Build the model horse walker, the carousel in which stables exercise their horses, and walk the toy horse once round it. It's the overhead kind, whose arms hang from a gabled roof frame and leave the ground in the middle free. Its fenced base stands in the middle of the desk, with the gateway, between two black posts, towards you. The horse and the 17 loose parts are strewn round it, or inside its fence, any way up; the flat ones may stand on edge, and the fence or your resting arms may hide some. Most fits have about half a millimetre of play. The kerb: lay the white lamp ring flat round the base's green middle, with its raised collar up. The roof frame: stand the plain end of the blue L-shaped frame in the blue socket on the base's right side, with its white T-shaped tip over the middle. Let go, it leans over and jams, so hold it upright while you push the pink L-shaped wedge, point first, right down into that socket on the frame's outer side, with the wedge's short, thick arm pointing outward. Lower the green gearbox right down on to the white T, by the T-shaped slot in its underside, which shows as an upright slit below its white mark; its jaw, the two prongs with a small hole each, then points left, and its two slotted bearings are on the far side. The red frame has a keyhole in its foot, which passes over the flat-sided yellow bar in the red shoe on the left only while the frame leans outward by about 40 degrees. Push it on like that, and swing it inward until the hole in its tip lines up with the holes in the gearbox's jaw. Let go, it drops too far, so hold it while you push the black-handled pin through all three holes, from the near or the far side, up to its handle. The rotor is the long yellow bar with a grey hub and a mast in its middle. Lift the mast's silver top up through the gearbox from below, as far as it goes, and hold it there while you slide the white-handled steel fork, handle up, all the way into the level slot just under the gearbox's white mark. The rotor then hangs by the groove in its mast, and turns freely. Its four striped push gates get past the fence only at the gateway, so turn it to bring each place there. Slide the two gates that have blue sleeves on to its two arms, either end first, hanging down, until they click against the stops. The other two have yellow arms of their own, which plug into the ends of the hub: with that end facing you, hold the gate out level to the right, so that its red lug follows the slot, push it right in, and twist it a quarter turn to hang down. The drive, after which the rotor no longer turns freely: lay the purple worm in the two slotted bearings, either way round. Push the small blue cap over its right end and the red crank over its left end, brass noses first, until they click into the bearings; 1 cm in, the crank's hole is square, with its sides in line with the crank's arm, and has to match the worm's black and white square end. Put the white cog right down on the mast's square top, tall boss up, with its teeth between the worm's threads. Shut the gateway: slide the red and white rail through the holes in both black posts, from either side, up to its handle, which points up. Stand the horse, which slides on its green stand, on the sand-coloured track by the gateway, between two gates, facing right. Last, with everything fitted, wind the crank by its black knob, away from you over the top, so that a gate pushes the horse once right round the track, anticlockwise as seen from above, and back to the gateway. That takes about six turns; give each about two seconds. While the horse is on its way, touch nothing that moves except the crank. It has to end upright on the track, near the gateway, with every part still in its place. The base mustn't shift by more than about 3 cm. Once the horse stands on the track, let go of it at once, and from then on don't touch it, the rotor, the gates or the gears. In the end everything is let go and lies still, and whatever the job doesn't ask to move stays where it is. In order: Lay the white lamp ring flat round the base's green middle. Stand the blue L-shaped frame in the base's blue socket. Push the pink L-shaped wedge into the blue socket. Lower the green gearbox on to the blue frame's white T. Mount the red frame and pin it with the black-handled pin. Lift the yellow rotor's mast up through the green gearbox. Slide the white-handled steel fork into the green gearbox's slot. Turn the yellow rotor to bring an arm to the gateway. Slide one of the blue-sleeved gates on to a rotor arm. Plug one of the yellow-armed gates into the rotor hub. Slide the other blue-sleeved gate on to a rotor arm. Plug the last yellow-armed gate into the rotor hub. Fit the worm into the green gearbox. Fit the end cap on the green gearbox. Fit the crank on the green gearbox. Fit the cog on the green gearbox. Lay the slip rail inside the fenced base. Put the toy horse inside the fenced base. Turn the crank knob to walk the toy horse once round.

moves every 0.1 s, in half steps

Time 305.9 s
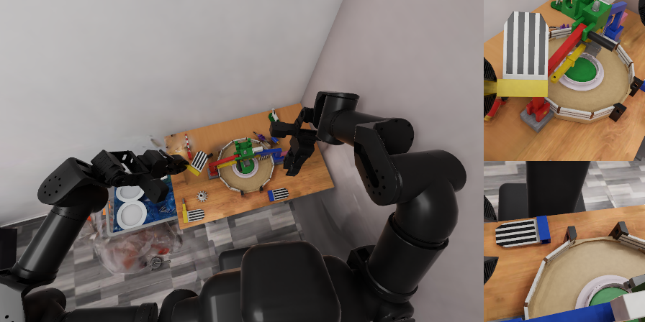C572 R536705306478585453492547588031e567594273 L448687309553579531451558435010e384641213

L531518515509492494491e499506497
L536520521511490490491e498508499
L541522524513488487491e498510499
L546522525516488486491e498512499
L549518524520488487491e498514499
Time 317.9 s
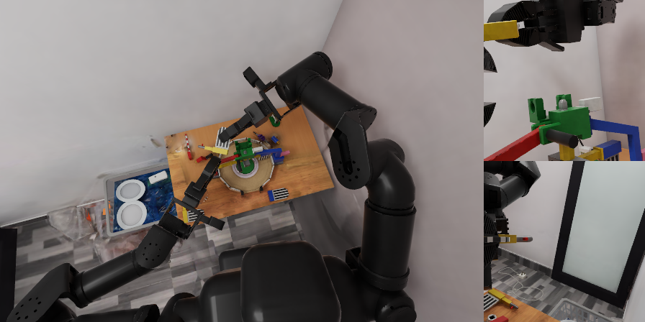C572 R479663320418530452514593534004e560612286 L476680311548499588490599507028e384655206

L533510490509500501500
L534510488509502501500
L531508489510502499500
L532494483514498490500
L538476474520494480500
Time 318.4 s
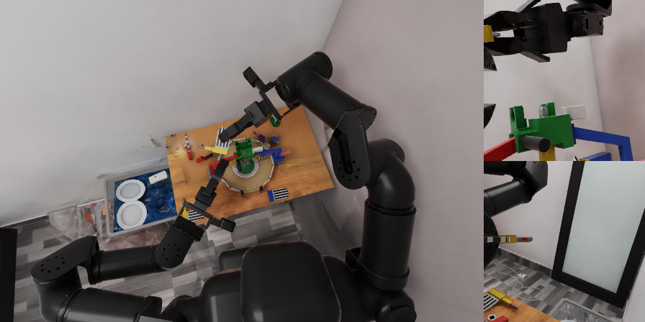C572 R479663320418530452514593534004e560612286 L483679309545485588493598520030e387656224

L526470471519490474500
L508472472515486474500
L487472475510482473500
L476474478508482472500e522580492
L481486485506488483500e511556483
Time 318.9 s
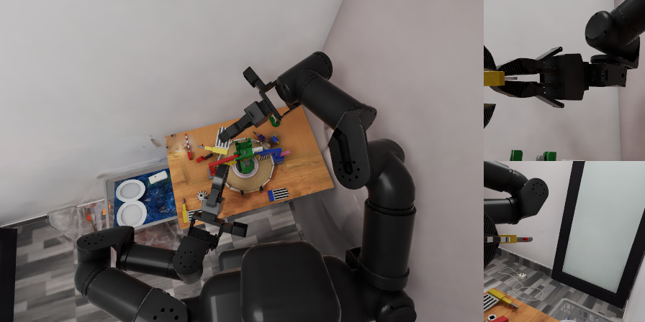C572 R479663320418530452514593534004e560612286 L481671303527465590510594533030e394672234

L491498492500494493500
L494498498
L495494497502498497500
L493494496503496495500e502522482
L492496497e501526479
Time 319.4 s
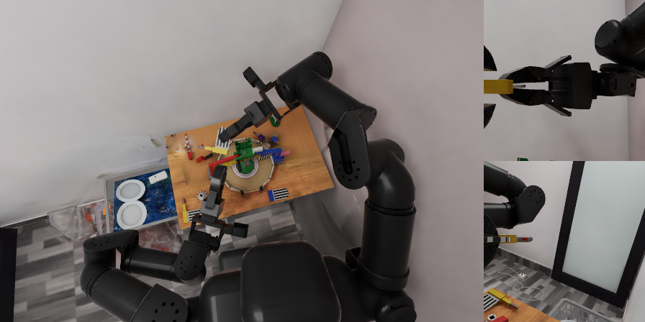C572 R479663320418530452514593534004e560612286 L480670302523463590513593535030e394677232

L494504498499498497500
L491498499501496498500
L492494497502496497500
L495494497e504522483
L497496498e502518482
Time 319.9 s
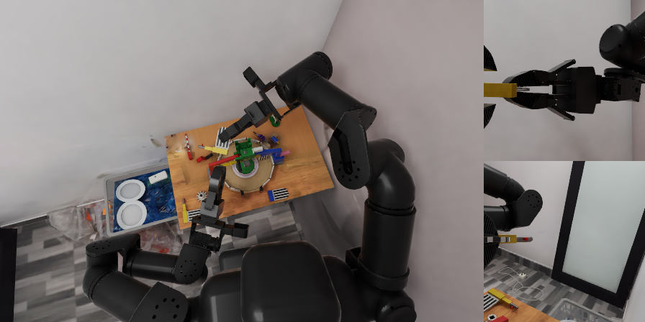C572 R479663320418530452514593534004e560612286 L478670302520462590514592535030e395680229

L496504500
hold
hold
L507492526e509502520
L519474574e521498549
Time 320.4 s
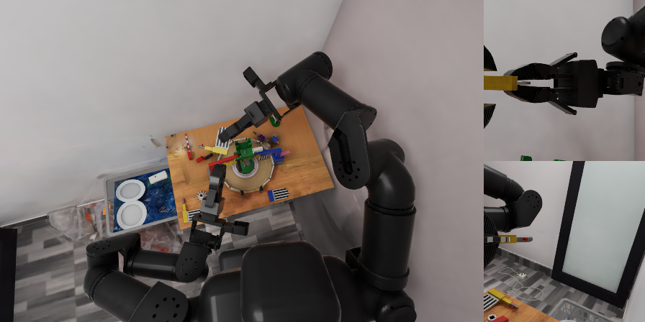C572 R479663320418530452514593534004e560612286 L479671306520464591514593533030e395681230

L520458584502498501500e522494555
L507462545e512496529
R498504492 L500480512
R496510483 L497486505
R496510483 L498486503
R495512482495498497497 L496486502
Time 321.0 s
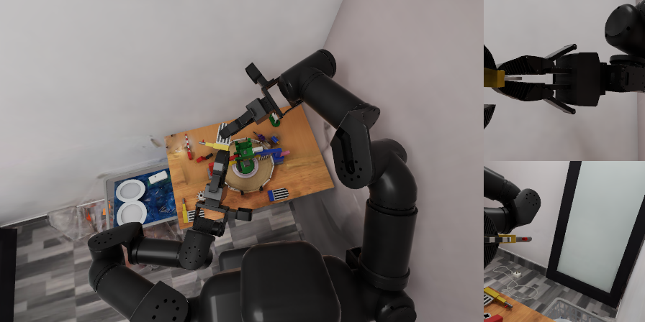C572 R480661322417530453513592536004e561611286 L481667314520465591513593533031e398681236

R495512482495498497497 L496488502
R496512483495496497497 L498488503
R496512483495496497497 L498488503
R495512482495496497497 L496488502
R494512484 L496488502
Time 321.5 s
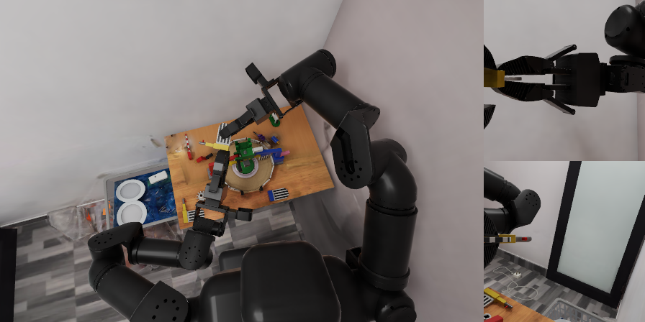C572 R480661322417530453513593535004e561612286 L482667314520465591513593533031e398681236

R495512485 L495488504
R496512483 L496488502
R496512483 L496488502503500499469
R496514483 L496488502503498499469
R493510481 L495492504503498499478
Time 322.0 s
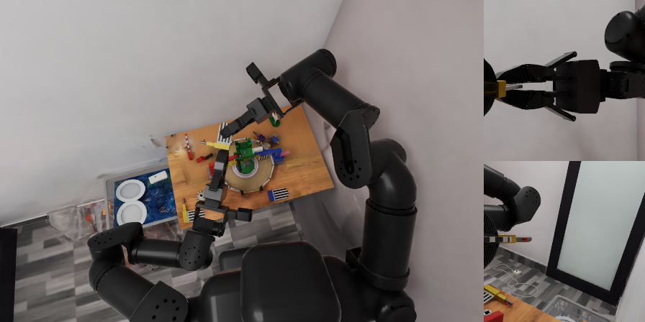C572 R480662323417531454514592536004e561612286 L481666313520464591514593534008e398681236

R491508477494496498497 L496498507502498501493
R491508480494498498497 L497496505
R491508480494496498497 L497496505
R492506478496496500497 L497494505
R491508480496496500497 L497496505
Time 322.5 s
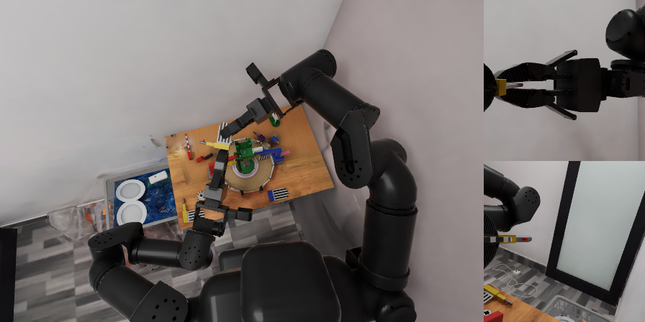C572 R480662323417531454514592536004e561612286 L481666313520464591514593534000e398681236

R492508478494496498497 L497494505
R492506478494496498497 L497494505
R492506478494496498497 L497494505
R492506478494496498497 L497494505
R491506480494496498497 L497494505
R491506480494496498497 L497494505
R492508478494496498497 L497494505
R492508478494496498497 L497494505502500501530
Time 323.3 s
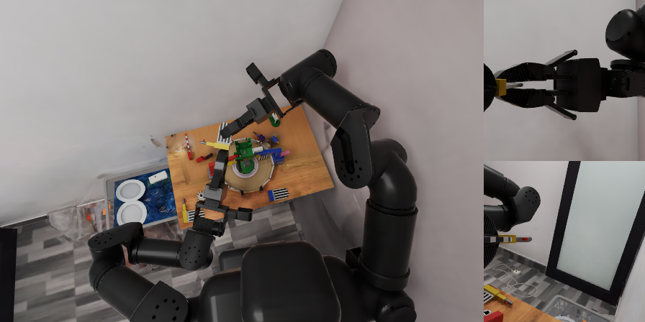C572 R480662323417531454514592536004e561612286 L481666313520464591514593534002e398681236

R491508480494496498497 L497494505502500501530
R491506480494496498497 L497494505503498499525
R495512482 L496488502504498498510
R495514485 L497484501
R495514485 L497484501
